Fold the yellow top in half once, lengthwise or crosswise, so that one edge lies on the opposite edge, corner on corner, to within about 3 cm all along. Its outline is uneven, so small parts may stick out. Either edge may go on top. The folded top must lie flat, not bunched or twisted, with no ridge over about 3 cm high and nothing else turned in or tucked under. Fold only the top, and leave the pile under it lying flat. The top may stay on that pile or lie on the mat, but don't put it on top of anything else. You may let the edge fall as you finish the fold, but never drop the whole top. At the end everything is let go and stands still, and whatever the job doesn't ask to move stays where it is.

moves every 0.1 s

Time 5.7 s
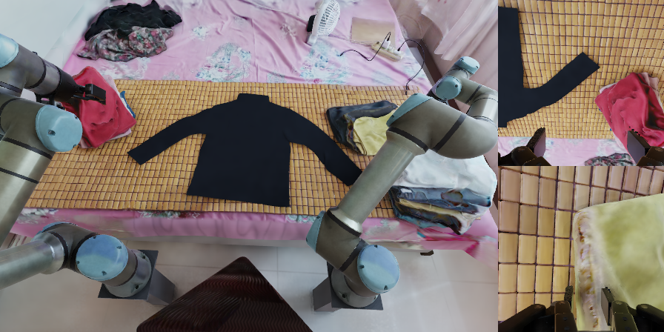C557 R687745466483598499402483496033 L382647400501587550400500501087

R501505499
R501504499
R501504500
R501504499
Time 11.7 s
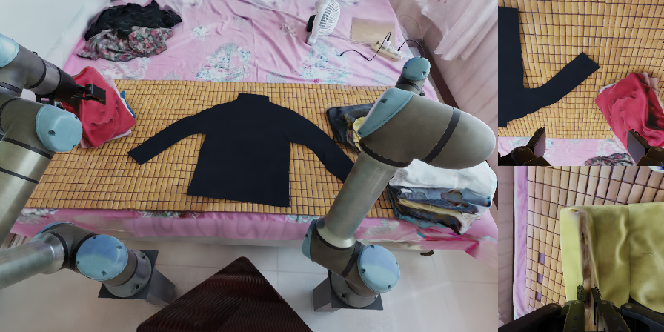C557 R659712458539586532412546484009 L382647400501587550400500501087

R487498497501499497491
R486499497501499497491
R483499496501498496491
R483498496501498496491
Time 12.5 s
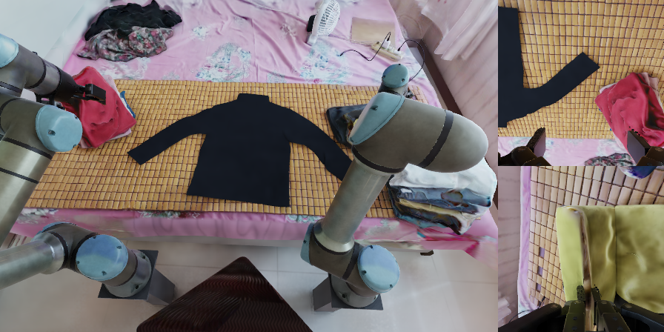C557 R649711455546581535418554482009 L382647400501587550400500501087

R485502496501499497491
R483504496500499496491
R483504495500499496491
R484504496501499496491
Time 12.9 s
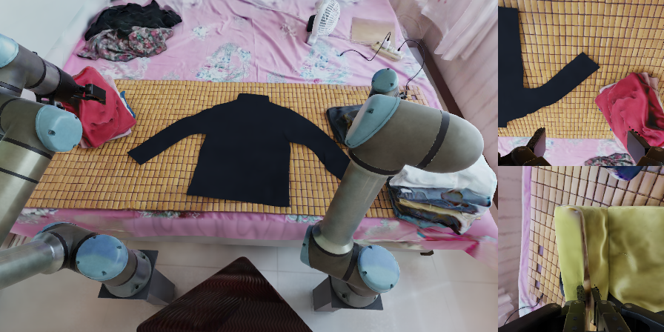C557 R643712454550579536421558481009 L382647400501587550400500501087

R484504496501499496491
R486503497501499496491
R486505497500499496491
R486508496500499497491
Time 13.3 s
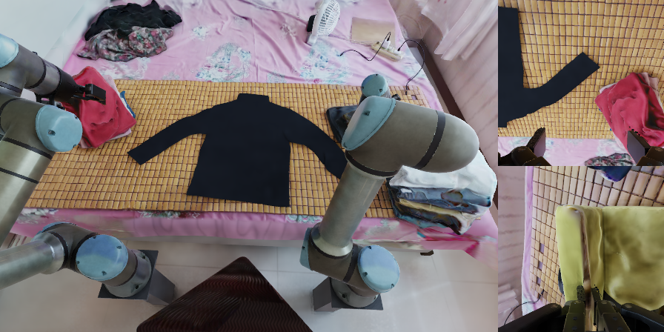C557 R639713452553576537424563481009 L382647400501587550400500501087

R485511496500499497491
R485510496500499497491
R485510496500499497491
R485510496500499497491
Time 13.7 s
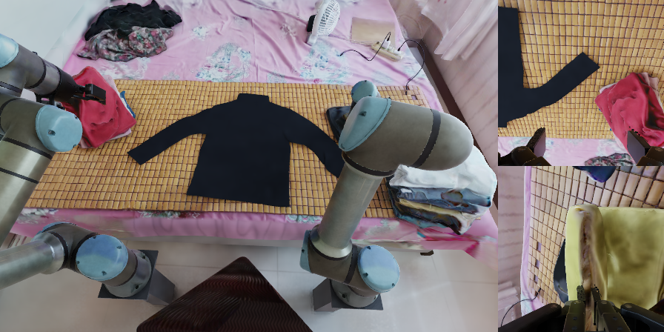C557 R634716451556574538427566480009 L382647400501587550400500501087

R487509497500499497491
R489510497500499497491
R489511497500499497491
R488514497500499496491
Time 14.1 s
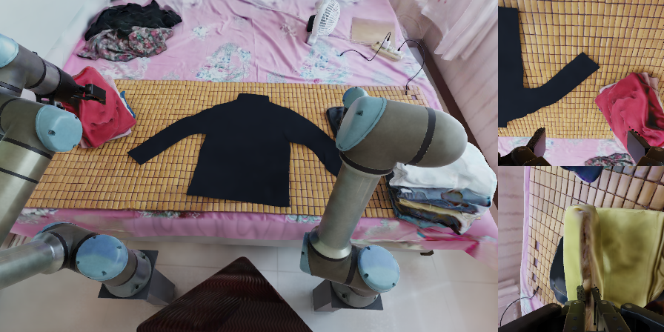C557 R630719450559571539430569480009 L382647400501587550400500501087

R487513497500499496491
R488514497500499496491
R488513497500499496491
R491510498
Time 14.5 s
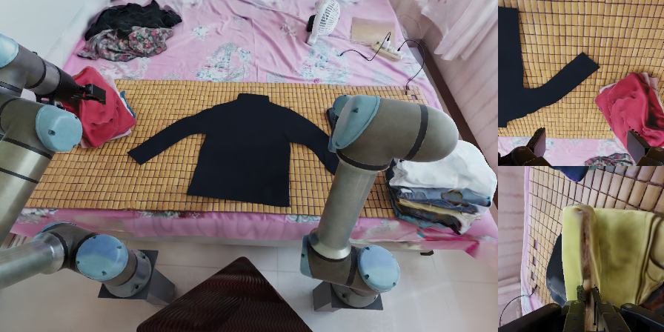C557 R626723449562568540434572479009 L382647400501587550400500501087

R492510498
R493511498499499498491
R492514498499499497491
R492513499499499497491
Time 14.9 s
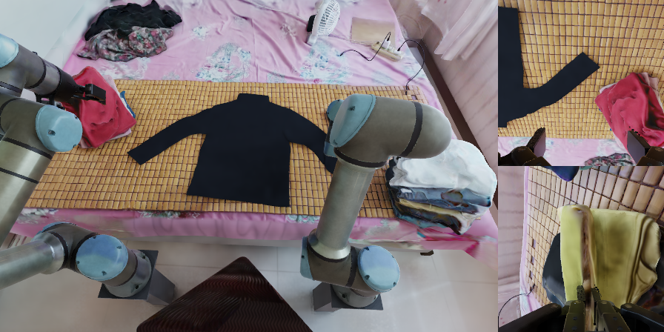C557 R624726448563566540436574478009 L382647400501587550400500501087

R493512499499499498491
R493511499499499498491
R494510498
R495509499500500498491
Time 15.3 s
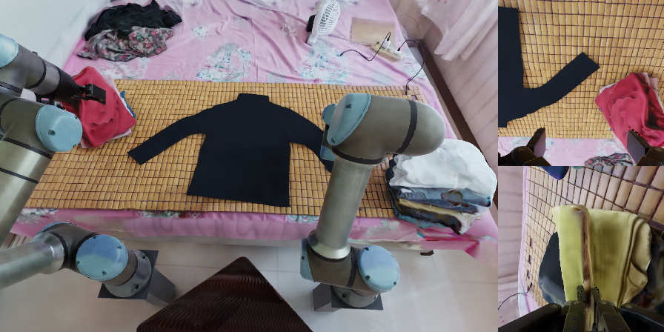C557 R622730448565565540438575477009 L382647400501587550400500501087

R496506499
R497506500
R497506500499499499491
R497507500
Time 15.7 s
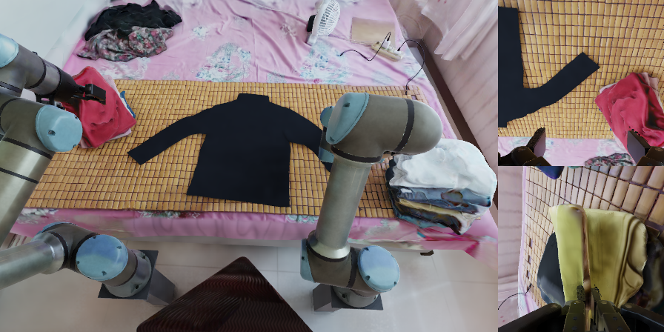C557 R621731448566564540440576477009 L382647400501587550400500501087

R497507499
R497506499
R497507499499500499491
R497506500
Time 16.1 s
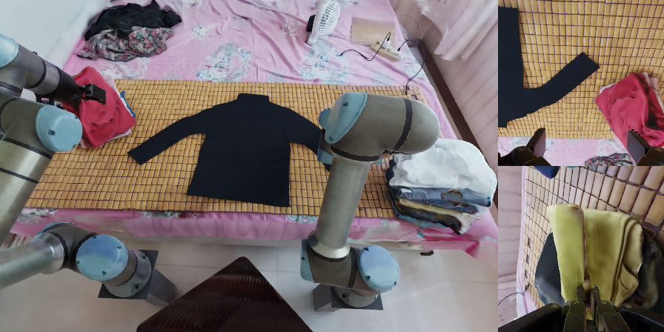C557 R620733447566564539440577476009 L382647400501587550400500501087

R498506500
R498504501
R498504501
R498504500499499500491
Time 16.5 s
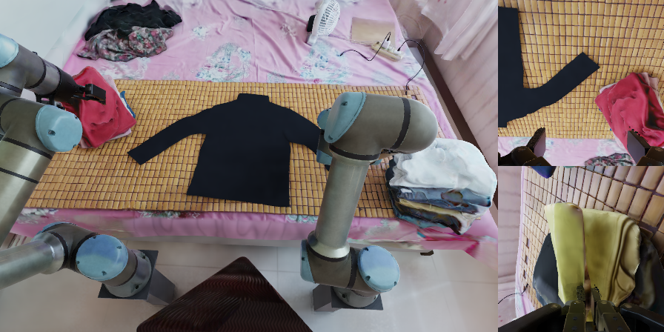C557 R620734447566564539441577476009 L382647400501587550400500501087

R498504500
R498504500
R498504500
R498504500499500499491
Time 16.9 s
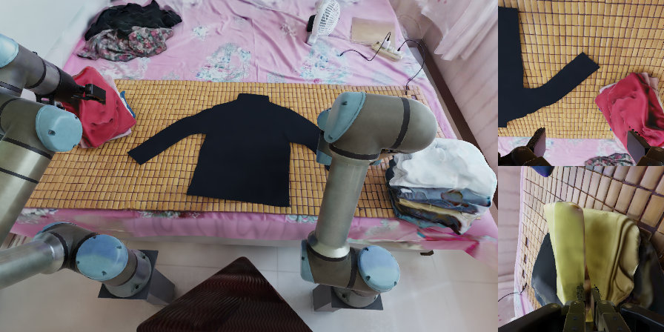C557 R620735447566564539441577475009 L382647400501587550400500501087

R498505500
R498505500
R499504501
R498503501
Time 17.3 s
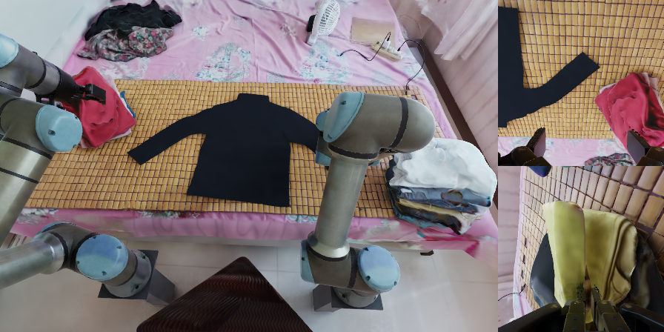C557 R619736447567564539441577474009 L382647400501587550400500501087

R499502501
R499501500
R499501501
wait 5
R500500500500500500524
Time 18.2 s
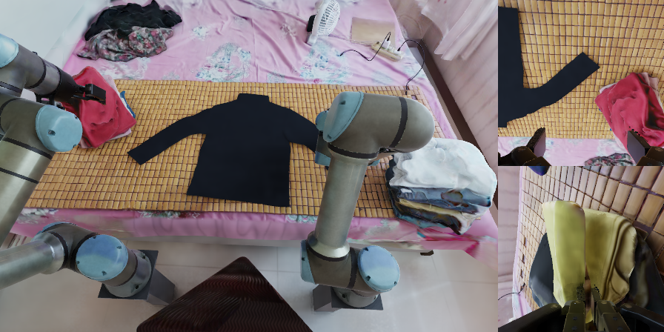C557 R619737447567564539441577474009 L382647400501587550400500501087

R500500500500500500524
R500500500500500500524
R500500500500500500513
hold
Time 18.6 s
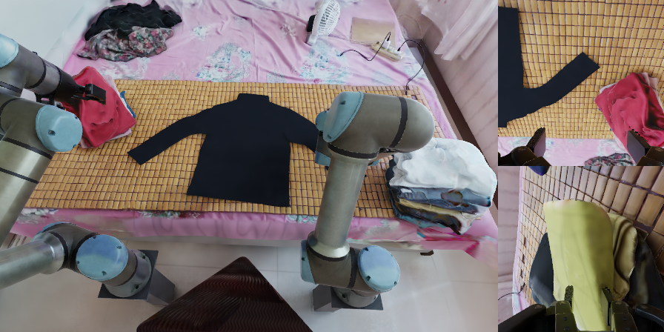C557 R619737447567564539442577474033 L382647400501587550400500501087

hold
hold
hold
hold
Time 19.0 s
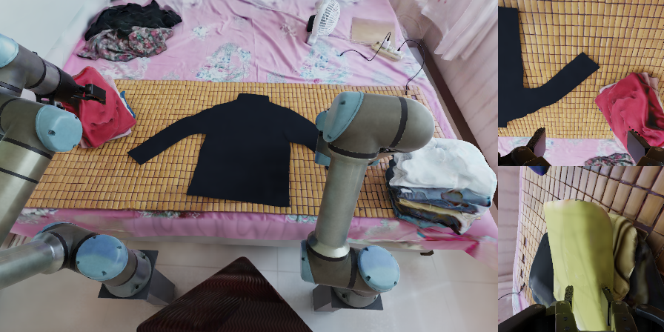C557 R619737447567564539442577474033 L382647400501587550400500501087

hold
hold
R492492497498500503500
R484483495496499507500
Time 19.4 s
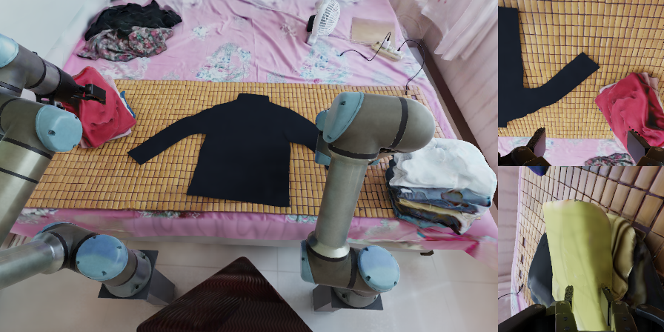C557 R618736447565566538440575473033 L382647400501587550400500501087

R480466493493499512500
R482459493492499515500
R488447495491500516500
R492444497491499517500
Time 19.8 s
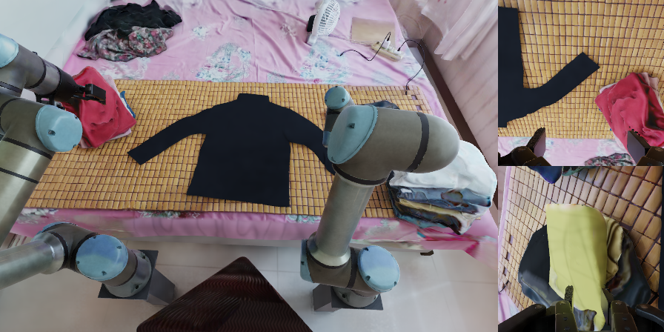C557 R611721445551580531428560465033 L382647400501587550400500501087

R496441499491499516500
R498443499491499517500
R500464500494500510500
R501483500498500505500
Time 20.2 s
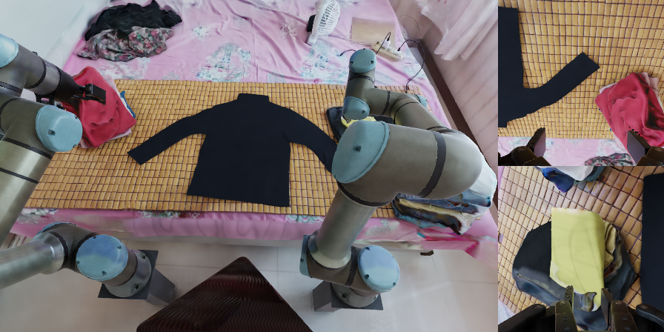C557 R610704445536590524419543460033 L382647400501587550400500501087

hold
hold
hold
hold
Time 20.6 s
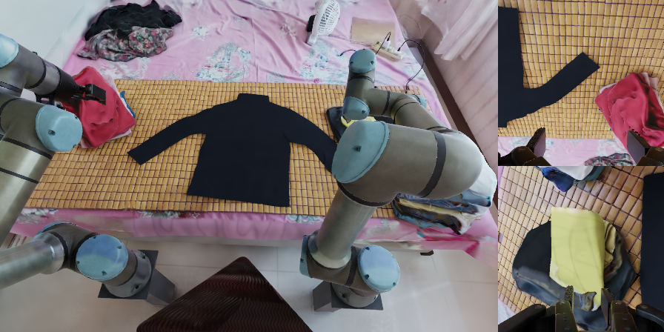C557 R610704445536590524419543460033 L382647400501587550400500501087

hold
hold
hold
hold
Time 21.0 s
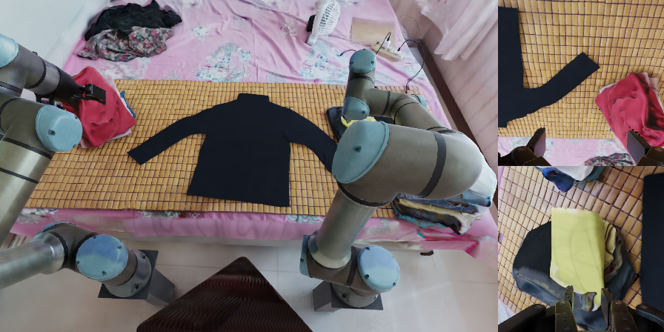C557 R610704445536590524419543460033 L382647400501587550400500501087

hold
hold
hold
hold
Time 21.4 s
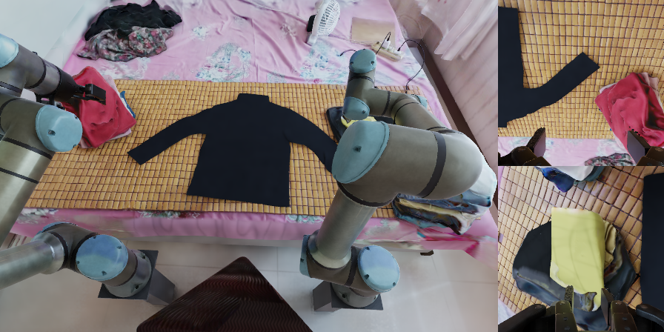C557 R610704445536590524419543460033 L382647400501587550400500501087

hold
hold
hold
hold
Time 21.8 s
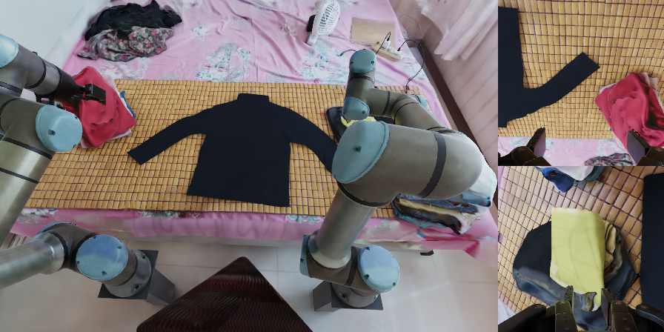C557 R610704445536590524419543460033 L382647400501587550400500501087

done
